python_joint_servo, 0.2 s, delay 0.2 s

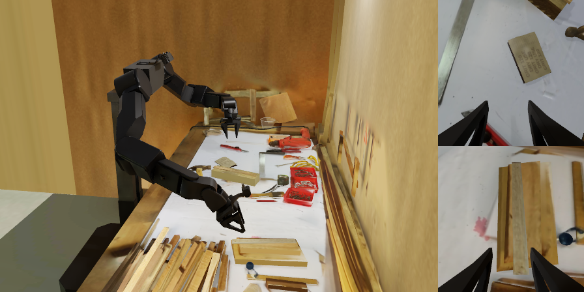R joints -25 58 14 -46 -54 35 39, 473 -617 90, 63 7 -77, 10 -99 -1, 45. L joints 30 -51 -40 101 60 -39 -66, 369 212 115, 14 -45 -88, -95 -31 1, 46. Camera 539 -1823 807, -11 93 -34, 99 12 0
right.servo_j([-0.440, 1.021, 0.248, -0.811, -0.934, 0.604, 0.689])
right.gripper.move(0.045)
left.servo_j([0.522, -0.894, -0.704, 1.768, 1.041, -0.677, -1.153])
left.gripper.move(0.046)

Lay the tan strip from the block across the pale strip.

right.servo_j([-0.181, 1.036, 0.135, -1.243, -1.020, 0.287, 0.766])
right.gripper.move(0.046)
